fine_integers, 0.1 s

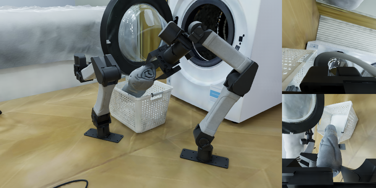R -15 -4 367, 38 68 -63, -11 -64 -76, 66. L 255 333 300, 92 -40 1, 8 21 97, 0. Camera -857 -304 629, 86 35 -37, 37 -93 -1
-1548,-353,36668,-22532,3338,-3815,6618,25550,33270,29999,12338,10243,7293,0

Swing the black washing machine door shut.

-1564,-354,36661,-22552,3326,-3791,2929,28541,32366,30091,13163,9046,6614,0
